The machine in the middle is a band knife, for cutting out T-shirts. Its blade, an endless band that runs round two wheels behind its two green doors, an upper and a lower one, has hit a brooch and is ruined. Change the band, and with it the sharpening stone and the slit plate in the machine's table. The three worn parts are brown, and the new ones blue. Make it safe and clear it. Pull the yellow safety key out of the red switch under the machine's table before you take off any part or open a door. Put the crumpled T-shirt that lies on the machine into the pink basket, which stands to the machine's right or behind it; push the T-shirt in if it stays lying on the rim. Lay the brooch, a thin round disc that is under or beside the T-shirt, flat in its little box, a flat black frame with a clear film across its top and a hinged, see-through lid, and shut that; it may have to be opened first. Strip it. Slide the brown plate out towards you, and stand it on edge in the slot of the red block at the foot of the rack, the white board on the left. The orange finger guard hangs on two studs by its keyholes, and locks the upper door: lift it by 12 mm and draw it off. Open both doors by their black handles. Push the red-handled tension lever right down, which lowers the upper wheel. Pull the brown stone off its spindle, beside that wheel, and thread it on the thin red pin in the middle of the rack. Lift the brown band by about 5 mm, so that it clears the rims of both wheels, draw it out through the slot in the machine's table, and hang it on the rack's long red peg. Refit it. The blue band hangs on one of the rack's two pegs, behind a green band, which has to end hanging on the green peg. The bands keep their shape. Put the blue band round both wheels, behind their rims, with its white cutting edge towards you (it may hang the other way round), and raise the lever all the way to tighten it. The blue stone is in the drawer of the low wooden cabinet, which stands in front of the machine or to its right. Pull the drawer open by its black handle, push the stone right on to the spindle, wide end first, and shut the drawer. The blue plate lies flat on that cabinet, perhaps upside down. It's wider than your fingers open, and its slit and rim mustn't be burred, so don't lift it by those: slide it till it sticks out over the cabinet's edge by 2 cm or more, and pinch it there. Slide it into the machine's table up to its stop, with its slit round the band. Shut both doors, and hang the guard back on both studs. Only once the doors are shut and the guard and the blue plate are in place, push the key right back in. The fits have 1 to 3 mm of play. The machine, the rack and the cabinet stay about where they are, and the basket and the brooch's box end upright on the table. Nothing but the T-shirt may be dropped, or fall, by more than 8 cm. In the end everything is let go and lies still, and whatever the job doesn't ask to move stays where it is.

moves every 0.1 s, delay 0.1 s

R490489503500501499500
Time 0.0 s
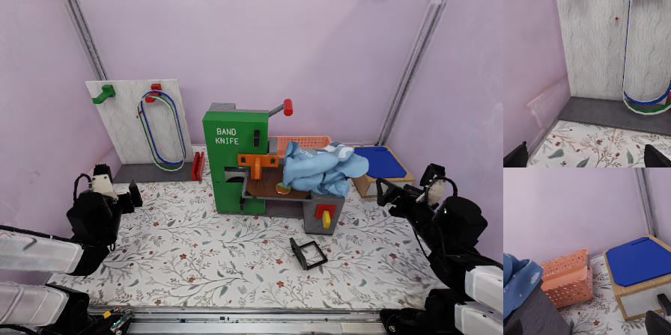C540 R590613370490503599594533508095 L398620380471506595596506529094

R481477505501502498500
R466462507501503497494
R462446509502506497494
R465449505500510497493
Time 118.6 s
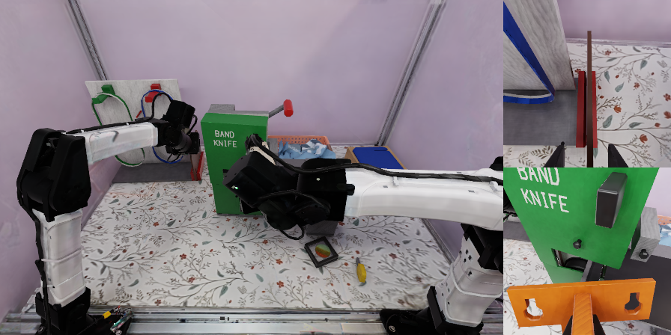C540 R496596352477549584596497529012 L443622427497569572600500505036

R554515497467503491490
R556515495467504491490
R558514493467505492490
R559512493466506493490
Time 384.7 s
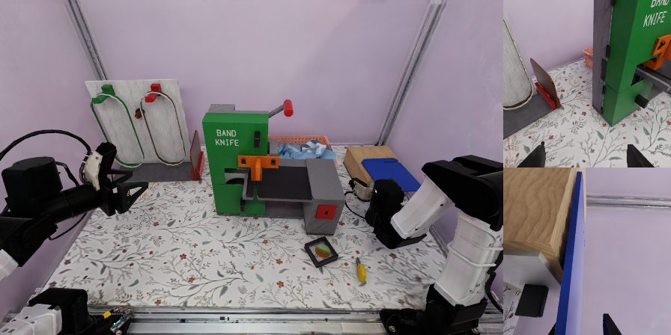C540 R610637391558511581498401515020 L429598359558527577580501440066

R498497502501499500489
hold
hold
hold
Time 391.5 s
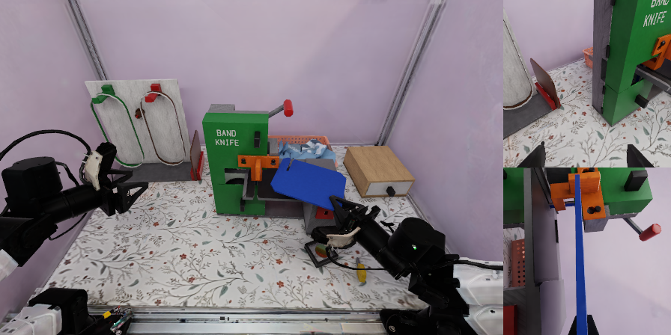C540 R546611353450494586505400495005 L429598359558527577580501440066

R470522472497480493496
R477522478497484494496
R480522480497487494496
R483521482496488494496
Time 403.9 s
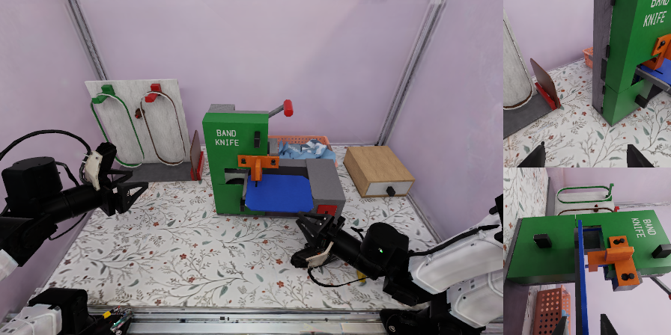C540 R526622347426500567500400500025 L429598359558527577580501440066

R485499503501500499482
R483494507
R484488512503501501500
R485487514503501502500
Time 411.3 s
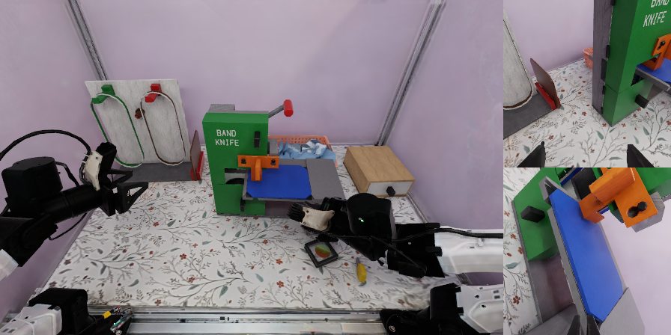C540 R532619353453532582531419549006 L429598359558527577580501440066

R537506494481525506507
R537506493482525507508
R538507492483526507500
R537508491484526507505
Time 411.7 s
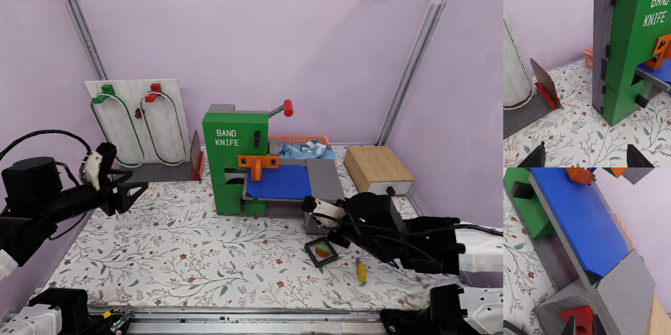C540 R541620350466544583547432556015 L429598359558527577580501440066

R536509491485526506500
R535510492485526506506
R534511492486526506505
R532513492486526506508
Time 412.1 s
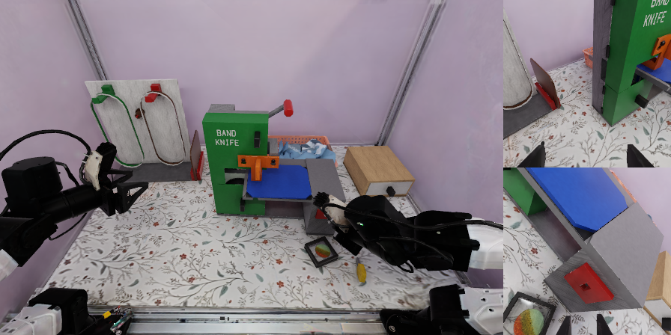C540 R549624346479557580564446555021 L429598359558527577580501440066

R530515492486527506505
R527519492486526506509
R525523491485526506506
R523527488484524507514
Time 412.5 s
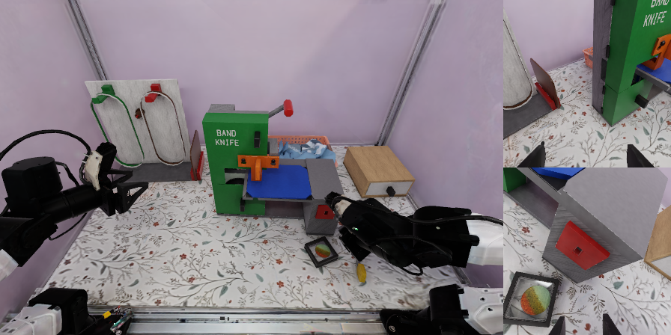C540 R555628343490566575577458548029 L429598359558527577580501440066

R521531484483523508511
R522529476483522508520
R524529470483519508513
R523525471486515504509
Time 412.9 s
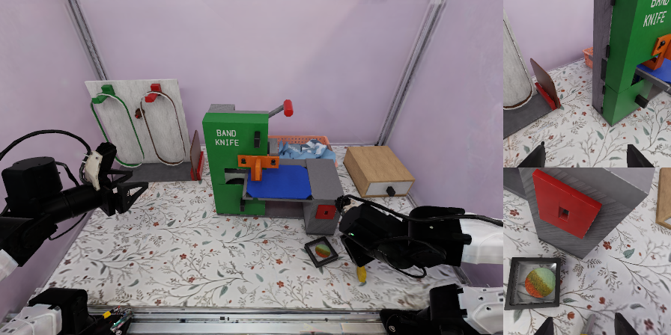C540 R559635338497577564590475535051 L429598359558527577580501440066

R520518470486516503500
R516512472486517502500
R514510479487515500500
R512507482487516500500
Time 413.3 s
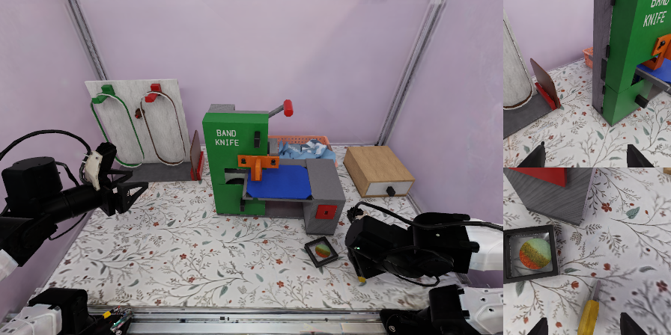C540 R563640330499584554596486524056 L429598359558527577580501440066

R508504485488517501500
R505502487490515500500
R504503490491515502500
R505504491492514503500
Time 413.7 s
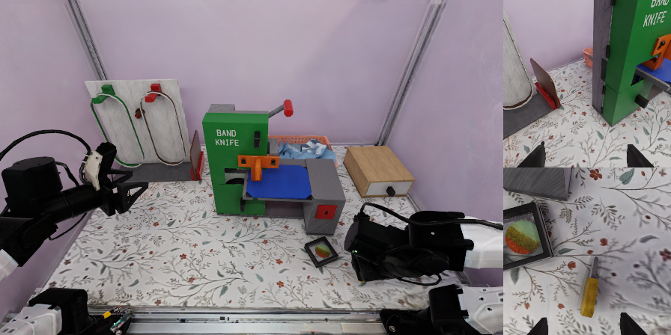C540 R564642326503590544599492511056 L429598359558527577580501440066

R504505492492514504500
R505503494494511502500
R506505496494511504500
R506507498495510506500
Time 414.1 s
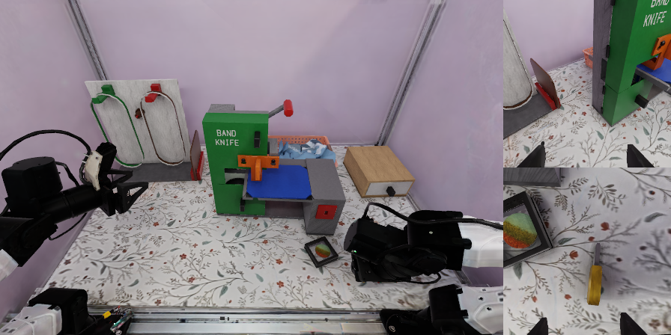C540 R563643323501592538600499501056 L429598359558527577580501440066

R507506499496508505500
R506506499498505502500
R504504499498502498500
R505504500499502497500
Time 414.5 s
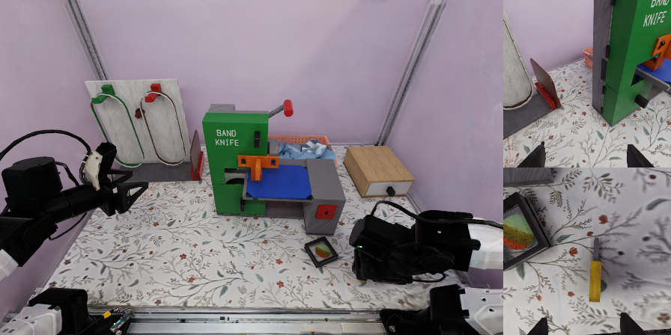C540 R563644323496593536600507493056 L429598359558527577580501440066

R506504501499501496500
R506504501499501495500
R506504501499500495500
R505503501499500496500
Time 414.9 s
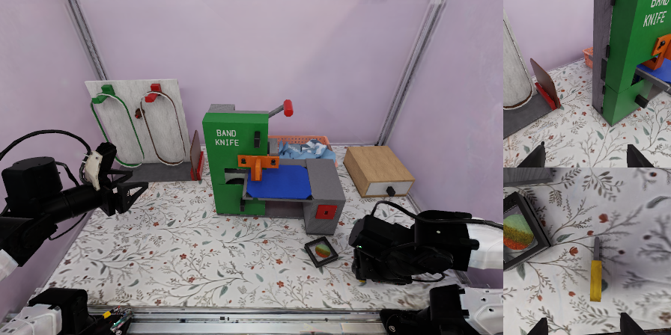C540 R563644323496594535599507492056 L429598359558527577580501440066

R504501501
R503500501
R503500500
R503500500
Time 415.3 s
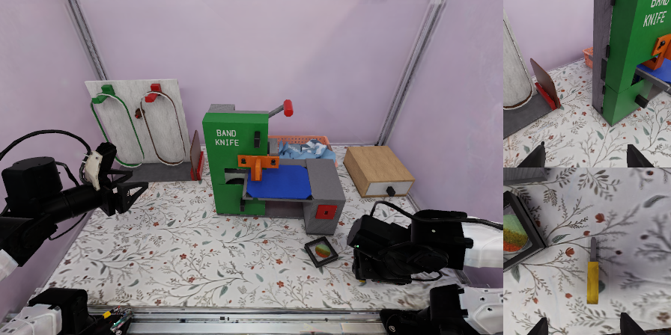C540 R564645323498594534599505491056 L429598359558527577580501440066

R503500500
R502500500
hold
hold
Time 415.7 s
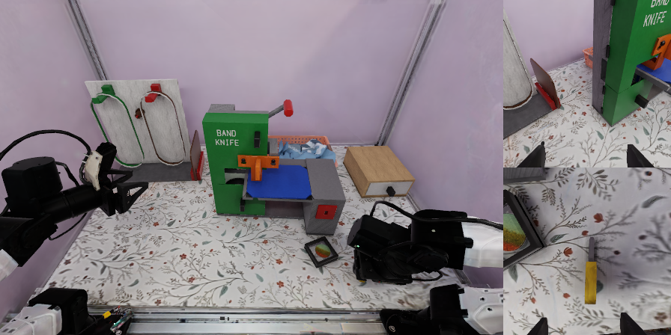C540 R564645323499594534600504492056 L429598359558527577580501440066

hold
R502508503500502499494
R503517507500503497494
R502516507500503498495
R499517509500503498500
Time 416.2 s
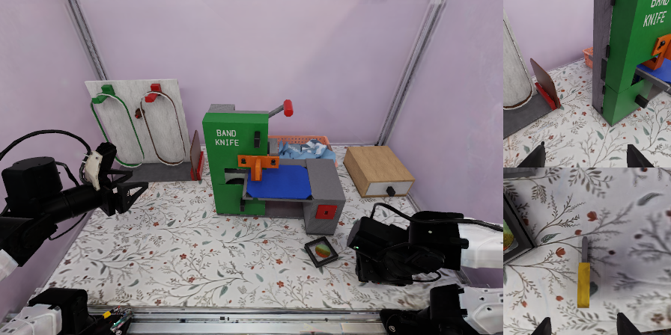C540 R566648323503595532600500490050 L429598359558527577580501440066

R495513511502503501500
R494513511502503501500
R495513510501503500500
R494510510
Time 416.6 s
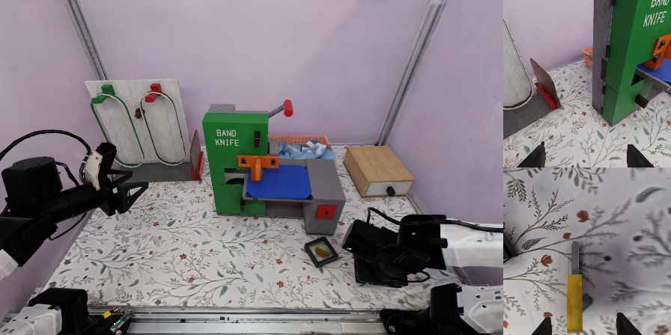C540 R567653324507595531599497487050 L429598359558527577580501440066

R495509510502502501500
R496508508
R496508508502502501500
R496508508
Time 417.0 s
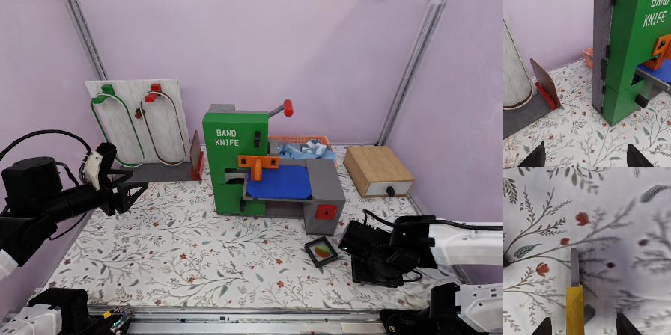C540 R567656326509595530599496485050 L429598359558527577580501440066

R496507507
R496504506
R495501505
R496500505
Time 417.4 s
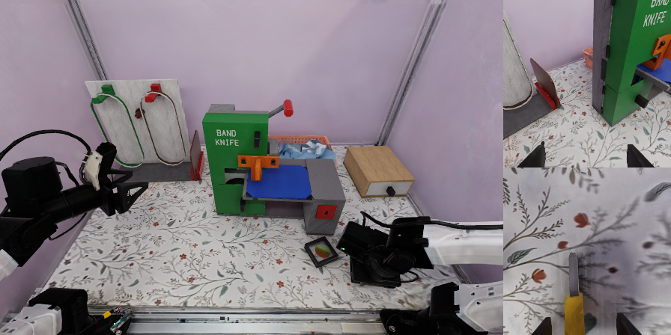C540 R567658326509595530599496484050 L429598359558527577580501440066

R496500505
R497500504501501501460
R497500504501501500460
R498499503501500500464
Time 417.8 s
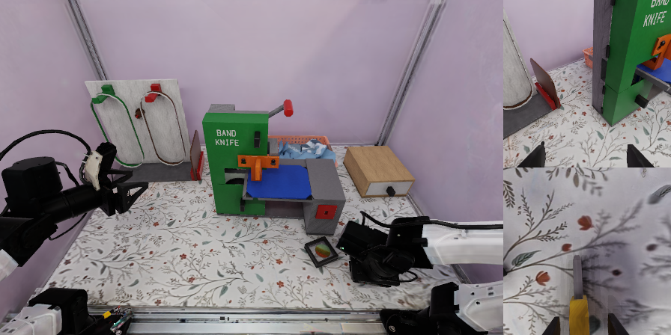C540 R567658327509595531599496484024 L429598359558527577580501440066

R498499502501500500488
R498498501501500501490
R498498501501500501490
R498498502501500501490
R498498501
R498498501
R498499501
R498499501
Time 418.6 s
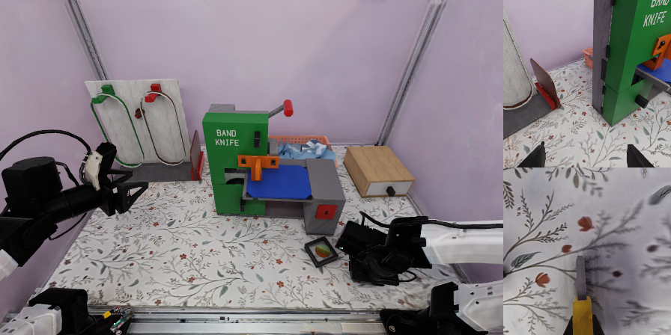C540 R567658327509595531599496484011 L429598359558527577580501440066

R499499501
hold
hold
R500486499
R500472499
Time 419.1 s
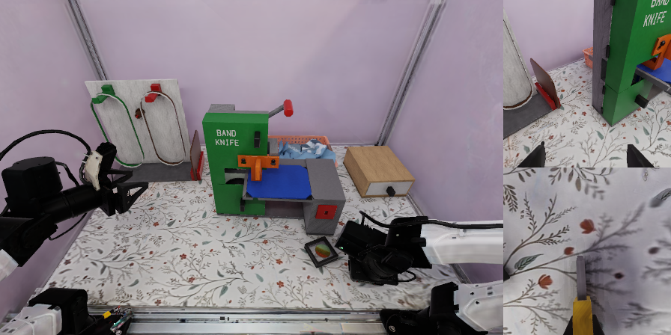C540 R567658328508595532599497484011 L429598359558527577580501440066

R492459503503498500490
R484453505506496499490
R477461508509494497490
R473470508511493495490
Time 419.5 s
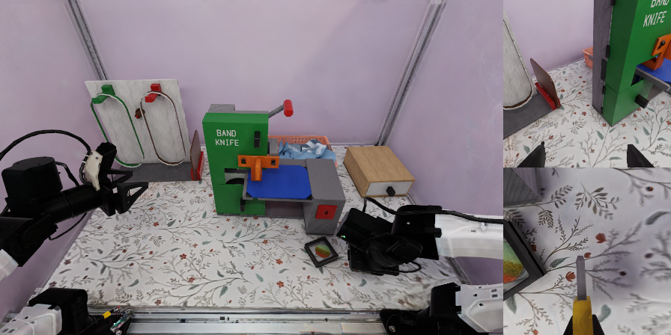C540 R562647330504593537599501487011 L429598359558527577580501440066

R470477511512495495490
R478484510510497496490
R477483515512497498490
R477482518513496500490
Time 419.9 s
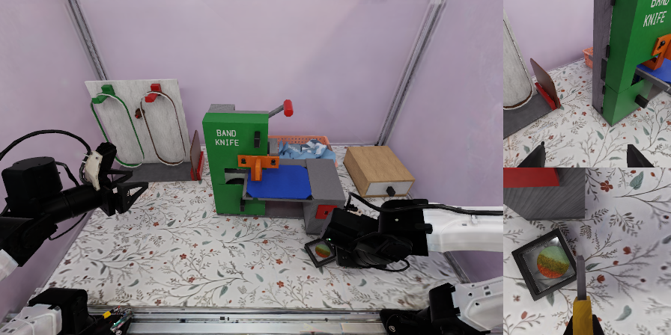C540 R554641332504589545600499495011 L429598359558527577580501440066

R473481520514495501490
R475483517512495502490
R482487518510496501490
R489491519508497501490
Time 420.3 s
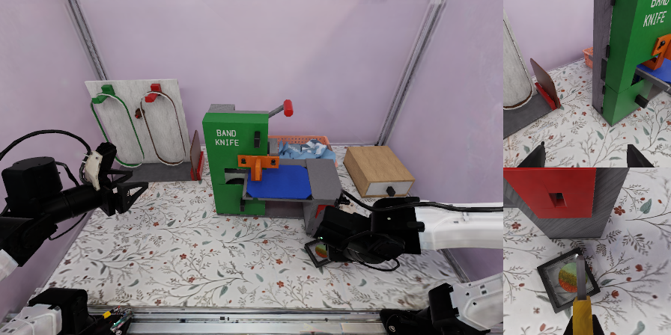C540 R548637336502583555600499498011 L429598359558527577580501440066

R492493518507498500490
R493495518505499500490
R495496517503500499490
R496497516
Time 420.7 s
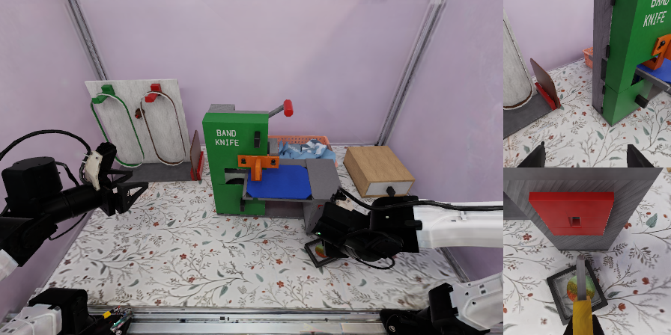C540 R546636340500581559600500500011 L429598359558527577580501440066

R495496515502501500490
R494495514502501501490
R493495514502502501490
R494495512
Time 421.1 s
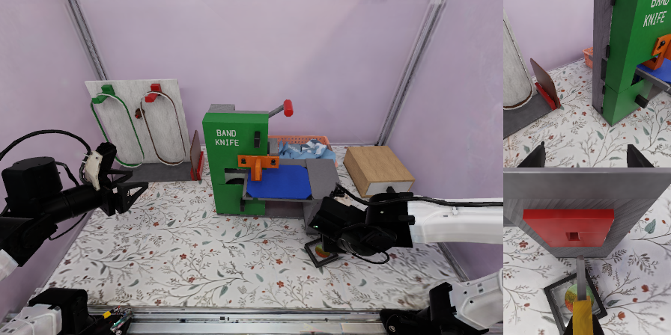C540 R547636343502580559600499498011 L429598359558527577580501440066

R494496509
R495496507
R496496506
R496496506
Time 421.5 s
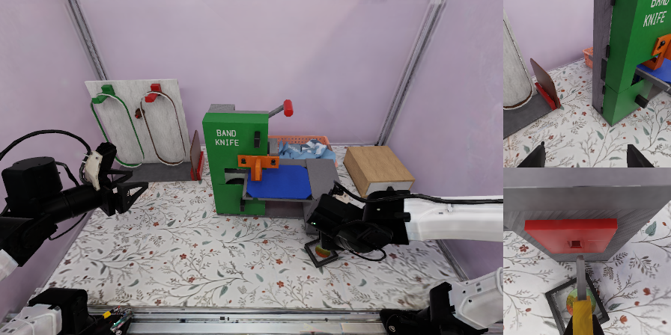C540 R546636344502580560600499497011 L429598359558527577580501440066

R496496505
R496496505
R497497503
R499499502
hold
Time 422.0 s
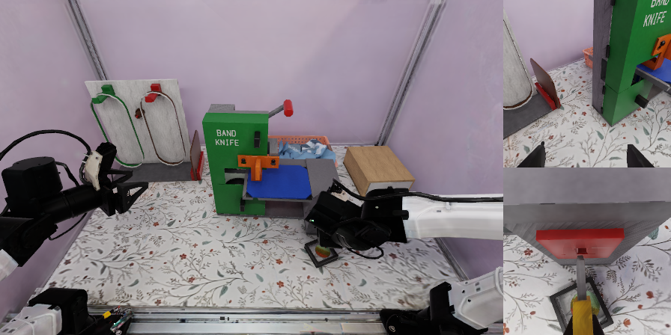C540 R545635345502580561600500497011 L429598359558527577580501440066

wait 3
R501500500
R502500500499501499490
hold
R501500501
hold
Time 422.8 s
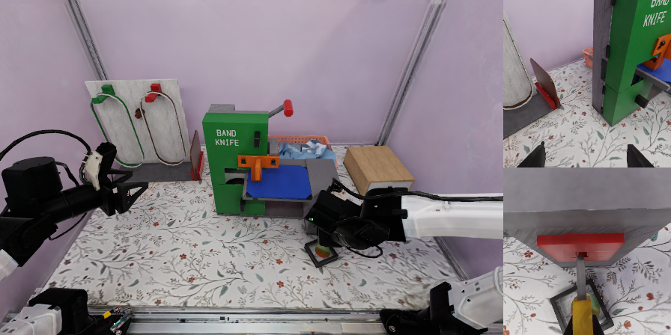C540 R545635346502579561600500497011 L429598359558527577580501440066

R502500500500501500490
hold
R502500500
hold
R502500501
R501500501500501501490
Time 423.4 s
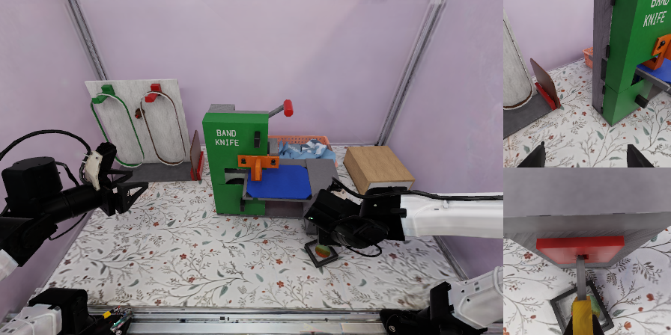C540 R545635347503579561600500496011 L429598359558527577580501440066

hold
R500500501
R500500501
R500501502501501502490
hold
R500501502
R499501503
R499501503
R499501504501501503490
R499501504501501503490
R499501503
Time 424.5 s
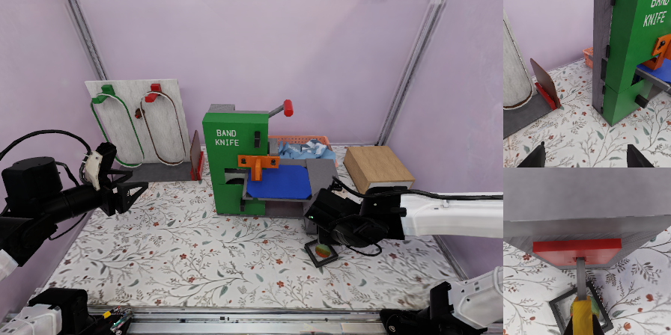C540 R545635347503580561600500495011 L429598359558527577580501440066

R499500502
hold
hold
hold
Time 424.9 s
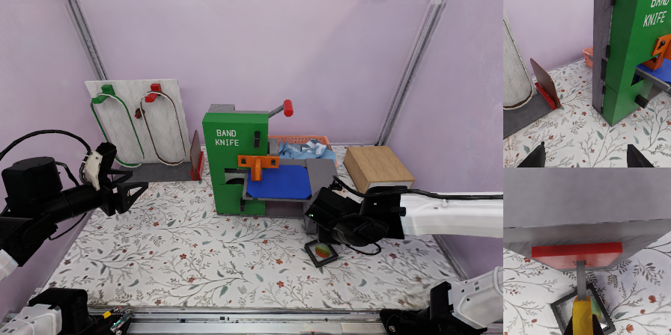C540 R545635348502579561600501495011 L429598359558527577580501440066

hold
hold
hold
hold
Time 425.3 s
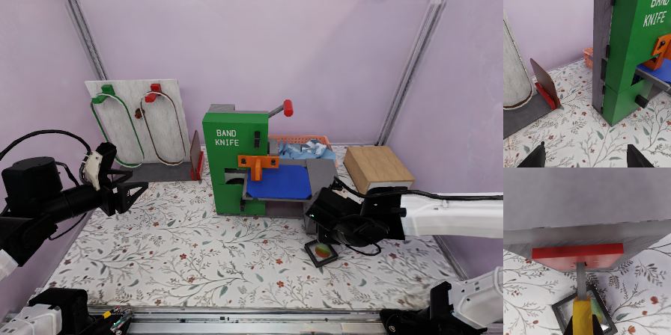C540 R545635348501579561600503495011 L429598359558527577580501440066

R501499502498500498490
R501498504496500496490
R502498507496500496490
R501498510495500496490
R501498512496500496490
R502499512497500497490
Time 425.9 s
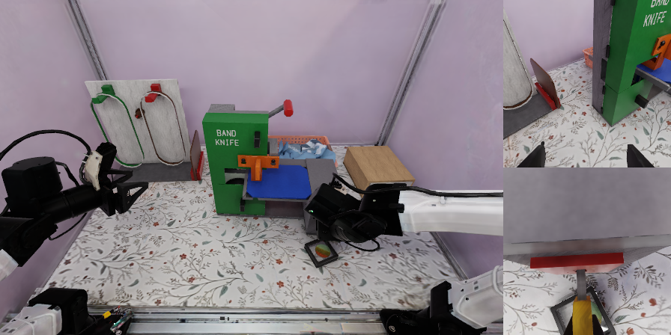C540 R545635350502580560600501494011 L429598359558527577580501440066

R501499511498500497490
R501499511498500497490
R501499512498501497490
R501499512
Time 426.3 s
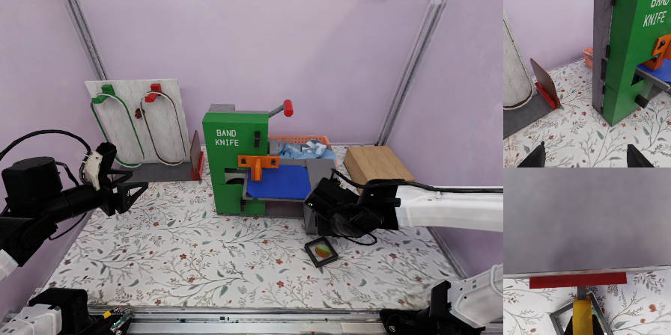C540 R546635352503581559600501495011 L429598359558527577580501440066

R501499509
R501499506
R501499505
R501499504
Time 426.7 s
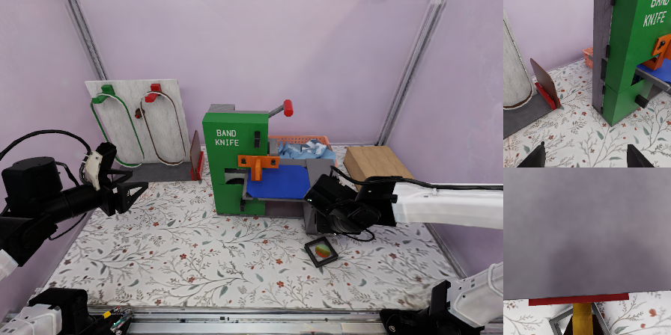C540 R546635353503581559600500495011 L429598359558527577580501440066

R501499504
R501499503
R501500503
R500500503
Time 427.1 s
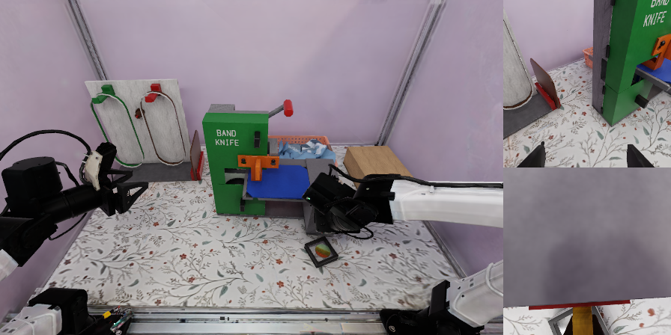C540 R546635354504582557600499494011 L429598359558527577580501440066

R500500503
R500500503
R500500503
R500500503
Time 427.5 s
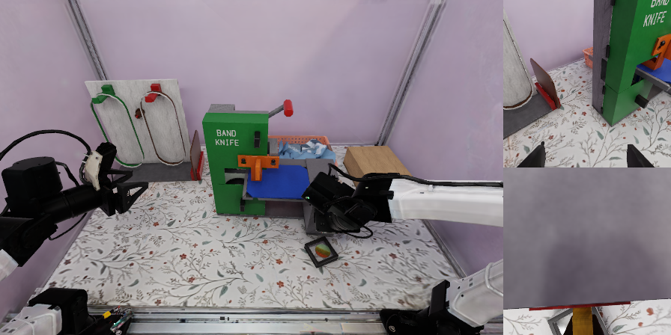C540 R546635354505582557600498494011 L429598359558527577580501440066

R500500503
R500500503
R500500503
R500500501
R500500500500500500490
R500500500500500500532
R500500500500500500532
R500501500500500500528
R495502495
R494503493498497501500
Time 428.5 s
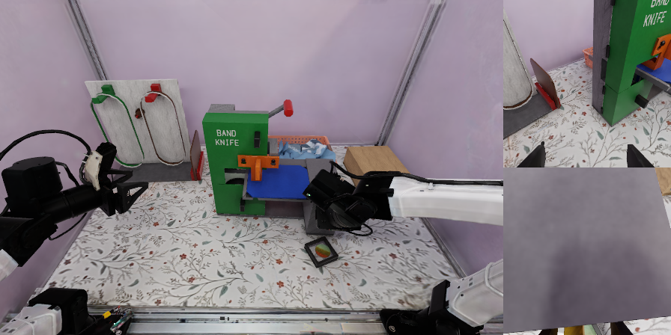C540 R547634356507581558600497492041 L429598359558527577580501440066

R495503494498498501500
R496503494498498501500
R495501485498498501500
R494498476498498501500
R496497466
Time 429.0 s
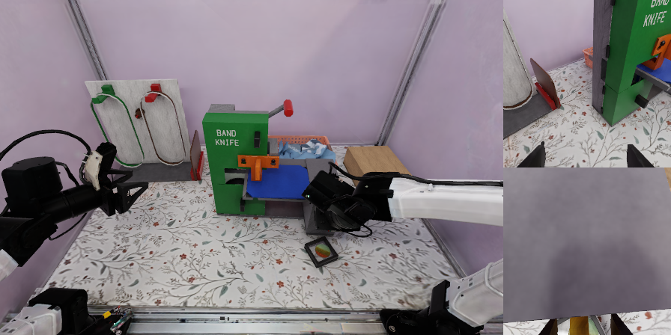C540 R546634354506581558600497494041 L429598359558527577580501440066

R501496460
R503493463501504502464
R504493467504506502464
R510502484511507505472
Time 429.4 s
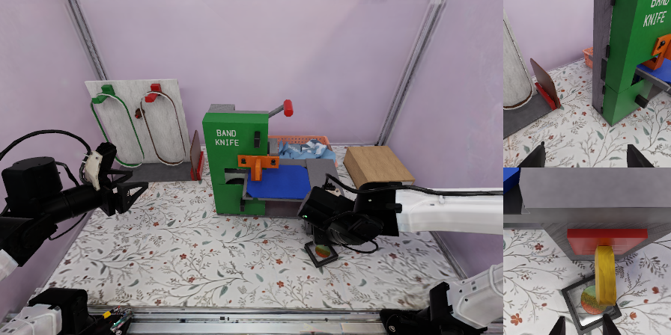C540 R541633343500582557600500500015 L429598359558527577580501440066

R516511499517508507500
R525523509519511510500
R522525513519512512500
R515521513518511513500
